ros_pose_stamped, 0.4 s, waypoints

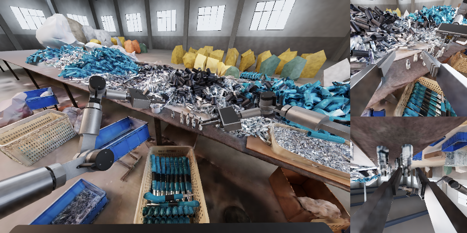R 664 -168 47, 13 92 -37, -99 14 0, 24. L 750 72 145, 44 -83 -34, -89 -46 0, 49. Base. Camera 137 0 449, 83 -1 -56, -1 -100 1
right_pose: {position: {x: 0.6642, y: -0.1678, z: 0.0470}, orientation: {x: -0.540, y: 0.627, z: 0.369, w: 0.424}}
right_gripper: {position: 0.0235}
left_pose: {position: {x: 0.7498, y: 0.0718, z: 0.1452}, orientation: {x: 0.700, y: -0.424, z: 0.492, w: 0.297}}
left_gripper: {position: 0.0494}
base: {forward: 0.0000, left: 0.0000, turn_left: 0.000}

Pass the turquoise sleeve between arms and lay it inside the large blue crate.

right_pose: {position: {x: 0.6620, y: -0.1815, z: 0.0823}, orientation: {x: -0.540, y: 0.628, z: 0.369, w: 0.423}}
right_gripper: {position: 0.0457}
left_pose: {position: {x: 0.7501, y: 0.0717, z: 0.1451}, orientation: {x: 0.703, y: -0.419, z: 0.493, w: 0.296}}
left_gripper: {position: 0.0504}
base: {forward: 0.0000, left: 0.0000, turn_left: 0.001}
